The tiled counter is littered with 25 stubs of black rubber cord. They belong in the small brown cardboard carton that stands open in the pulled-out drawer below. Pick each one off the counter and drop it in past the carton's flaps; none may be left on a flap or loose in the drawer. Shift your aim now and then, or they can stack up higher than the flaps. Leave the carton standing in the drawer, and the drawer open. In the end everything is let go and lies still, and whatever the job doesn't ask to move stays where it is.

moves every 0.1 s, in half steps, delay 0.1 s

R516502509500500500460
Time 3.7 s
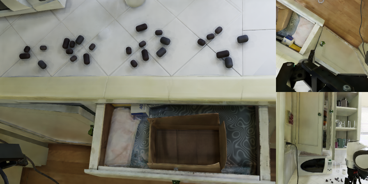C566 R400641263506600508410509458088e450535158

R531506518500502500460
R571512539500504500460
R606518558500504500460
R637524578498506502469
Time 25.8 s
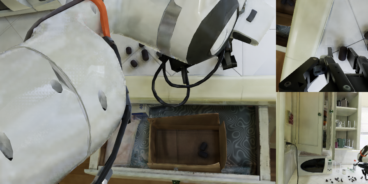C566 R501673324499600499482501598033e450551233

R505516513
R504510509
R503504505
hold
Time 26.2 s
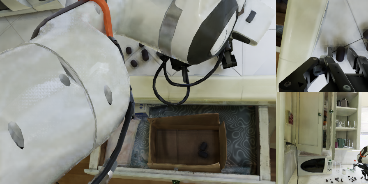C566 R502675326500600499483501599033e450553235

R500496500
R498494498
R497496497
R497498497
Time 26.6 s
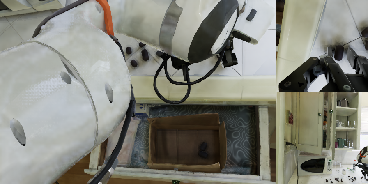C566 R502675326501600500483501599033e450553235

R497498495
R497498495
R497498495
R497498495
R497498495
R497498495
R497498495
R497498495
R497498495
R497498497
R497496497
R498498498
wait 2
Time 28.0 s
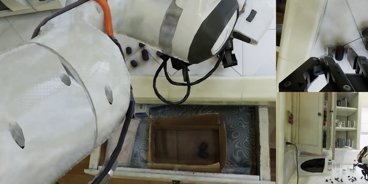C566 R502675326500600500484500599033e450553235

hold
hold
R500500500500500500467
R500500500500500500467
R500498500500500500472
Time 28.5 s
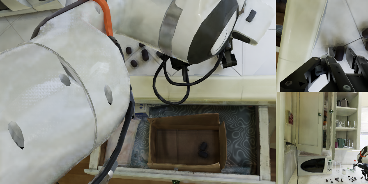C566 R502675326500600500484500599024e450553235

R500498500500500500481
R500486500500500500486
R500474500500500500486
R494448491500498500486
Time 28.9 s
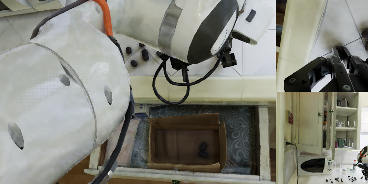C566 R502675326500600500483500599015e450552234

R490424482500496500490
R467424446500482498490
R443430411500470498490
R416456374498452498490
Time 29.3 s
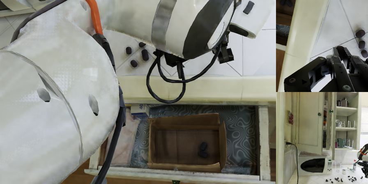C566 R499666324500600500480500598014e450548228

R398476351500438500490
R393498344502426500490
R393514344506420501490
R400550359508418500490
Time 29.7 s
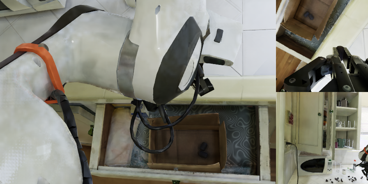C566 R485663305499600496453503588014e449538211

R410578375508420500490
R434614406508428500490
R454640435508434498490
R480642468505452497490
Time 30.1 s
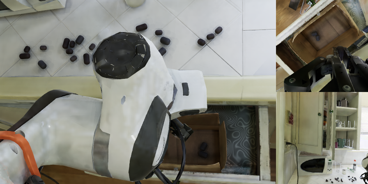C566 R471674286498600498424500565014e449534200

R498640492505470497490
R513614511503484495490
R521592520503490493490
R526558523503494493490
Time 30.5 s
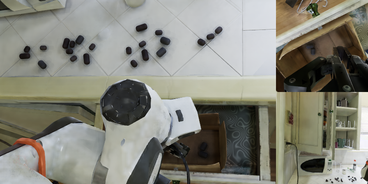C566 R466692280497600499415498553014e446538210

R525532527503496495490
R523514528503496495490
R520506526505496497490
R520504524505496497490
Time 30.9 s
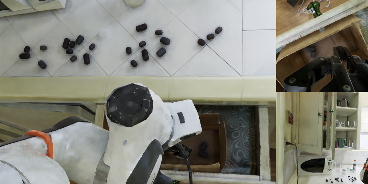C566 R467697280499600498415500552014e445540217

R519506522505496497490
R517506519
R513508511
R506506507
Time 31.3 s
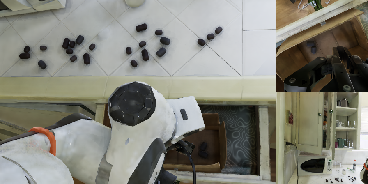C566 R469697282499600500414500551014e445541218

R500504502
hold
hold
hold
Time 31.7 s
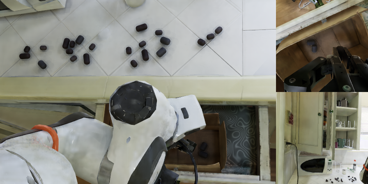C566 R469698283500600500414500550014e445542219

hold
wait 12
R499500496
hold
hold
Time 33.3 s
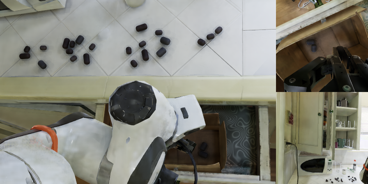C566 R469698283500600500414500550014e445541219

hold
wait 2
R500500500498502500519
R500500500498500500519
R500480500498500500519
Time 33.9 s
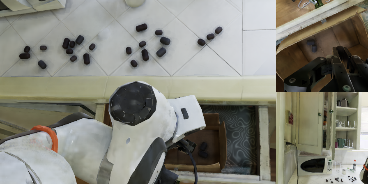C566 R469698283500600500414500550019e445541218

R498458500498500500509
R501408504498502500500
R502364510498506500500
R514332534500514502500
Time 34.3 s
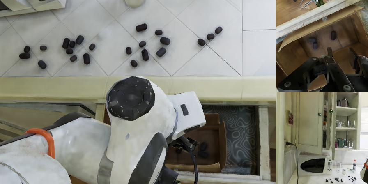C566 R470692284501600500414501550033e446539213

R527316555500520502500
R552344595500524500500
R576380624498528498500
R596436650495530495500
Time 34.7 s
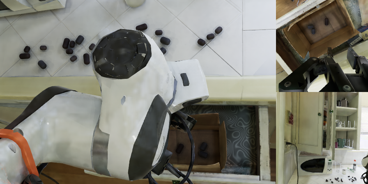C566 R473667292497600502418497557033e450534199

R605482671492530494500
R608516685490530492500
R610534694488526492500
R602548686488522494500
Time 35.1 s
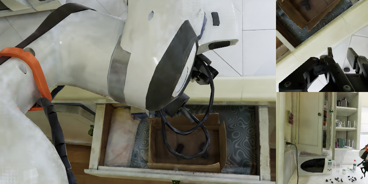C566 R486656313497600505428495570033e449538210

R593554676488518494500
R576566643489512496500
R560576618491508498500
R539580581492506500500
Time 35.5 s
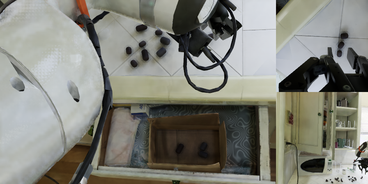C566 R498660335500600503435498576033e449551232

R523580554494504499500
R511570528494502501500
R503560512
R499548506
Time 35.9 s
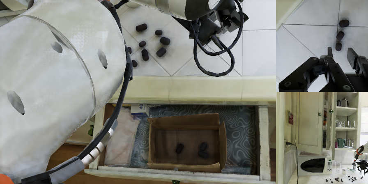C566 R502669341500600500436500577033e450559241

R501540506
R502534508
R502530508
R504528509
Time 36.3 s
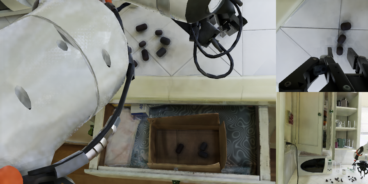C566 R501672340500600499436500577033e450561242

R504528509
R504528509
R504528509
R504524509
R504516507
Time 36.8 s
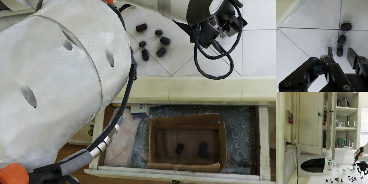C566 R501674341499600499436500577033e451561243

R502506508
R502498508
R501496506
hold
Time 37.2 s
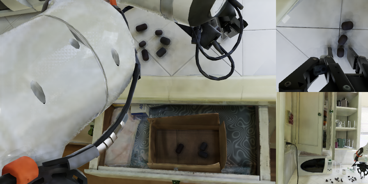C566 R502675341500600500436500577033e451562243

hold
hold
hold
R497498497
R497498497
R497498497
R497498497
R497498497
R497498497
R497498497
R497498497
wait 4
R500498500500500500467
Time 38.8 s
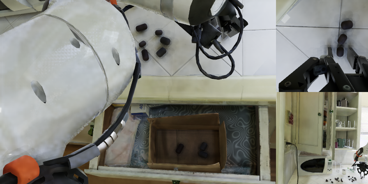C566 R502676342500600500436500577033e451563244

R500498500500500500467
R500496500500500500471
R500496500500500500481
R500482500500500500488
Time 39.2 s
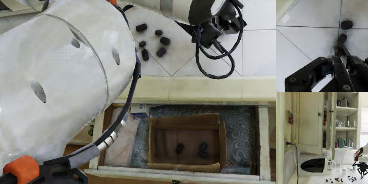C566 R502675342500600499436500577012e451563244

R500468498500500500488
R494442485500500500488
R493420469500498498490
R477424417500492498490
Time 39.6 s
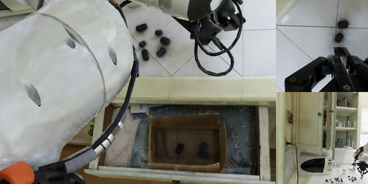C566 R501671342499600500436499577012e451560242

R460436370499488496490
R441464323498480498490
R430484301500474498490
R425502289504468499490
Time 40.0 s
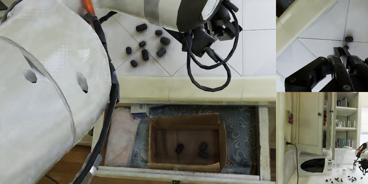C566 R497662328499600498433501574012e449549230

R422510286506464499490
R425540296506464501490
R426566310509462502490
R439610348509464502490
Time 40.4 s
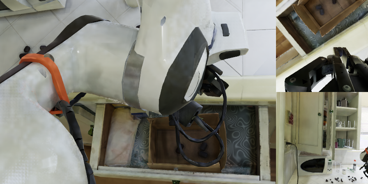C566 R488665300500600496424503565012e450538210

R453644384508468500490
R471654427508474498490
R487654462506482499490
R501626487503488495490
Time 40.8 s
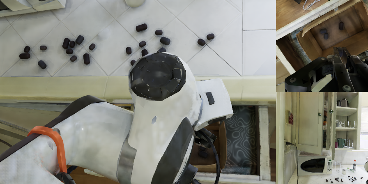C566 R480682283498600498416499555012e450536206

R513602501503490493490
R518566506503492493490
R519536510503492495490
R519514512503494495490
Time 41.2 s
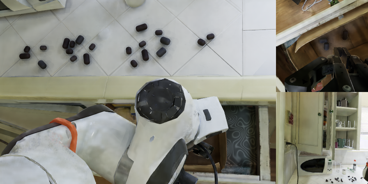C566 R478697280498600498415500553012e447541218

R517504512505494497490
R516502509505494497490
R515504505505496497490
R513504503
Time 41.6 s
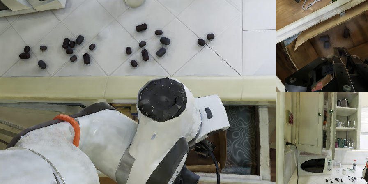C566 R479697282499600498414500552012e447542219

R506506501
R502506500
R500504498
R499502496
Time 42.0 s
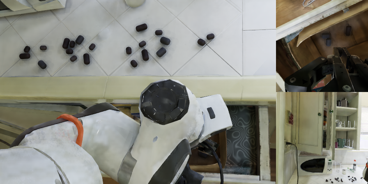C566 R481698282500600500414500551012e448542220

hold
hold
hold
hold
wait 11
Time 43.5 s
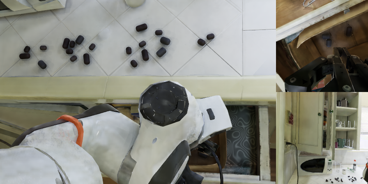C566 R480698282500600500414500551012e448542220

hold
hold
hold
hold
R500500500498500500522
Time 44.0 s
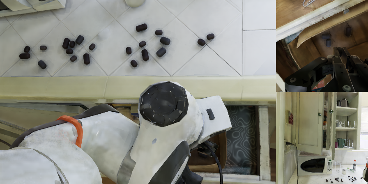C566 R480698282500600500414500551012e448542220

R500500500498500500522
R500482500498500500520
R498464500498498500511
R499416504498504500500
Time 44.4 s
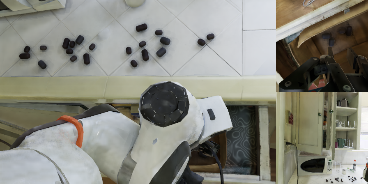C566 R481697282500600500414500551032e448541218

R495376507498510500500
R498342529498524502500
R501324549501536504500
R516342587498548502500
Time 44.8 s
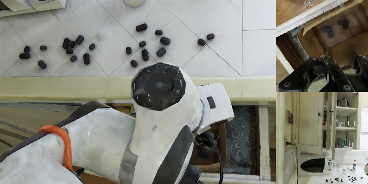C566 R482682285501600500417500555033e449537208

R531368618498556500500
R544422648493560497500
R551468671491562496500
R554506685489560496500
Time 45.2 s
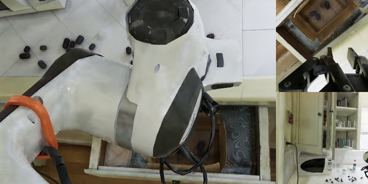C566 R485659300497600505434495575033e451535202

R559530694487556495500
R555548680487548495500
R550556665487540495500
R538568629487528497500
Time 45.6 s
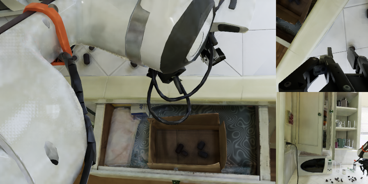C566 R493658324498600505456495590033e448543221

R527572602489522498500
R515574566492514500500
R507570541492510500500
R499560521492506500500
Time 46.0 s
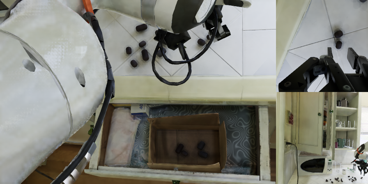C566 R497666337500600502464498593033e448554236

R494550510494506501500
R491540506496504501500
R491536506
R494530508
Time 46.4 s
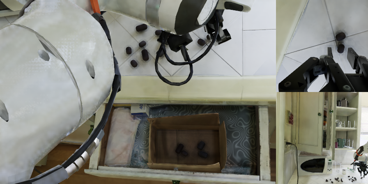C566 R497672337500600500465500594033e448557239

R494526508
R494524510
R494522510
R494522510
R494522510
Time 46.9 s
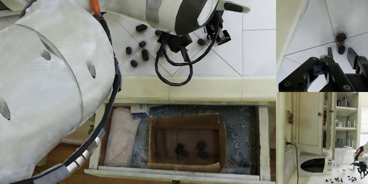C566 R497672337500600500465500594033e448557239

R496520509
R500516508
R501508506
R503500505
